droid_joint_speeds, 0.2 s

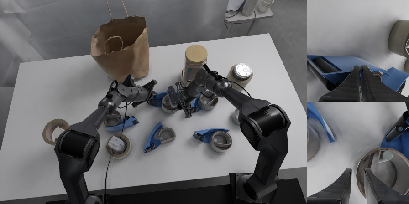R joints 34 116 -78 35 55 -98, 346 -67 71, -5 50 -86, 99 11 1, 16. L joints -23 117 -79 -54 33 -8, 425 12 70, 31 -60 -74, 31 -67 67, 0. Camera 15 14 871, 42 1 -91, -11 -99 -6

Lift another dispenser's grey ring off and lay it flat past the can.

[0.02, 0.12, 0.03, 0.07, -0.13, -0.10, 0.84, 0.00, 0.00, 0.02, -0.06, 0.00, 0.07, 1.00]
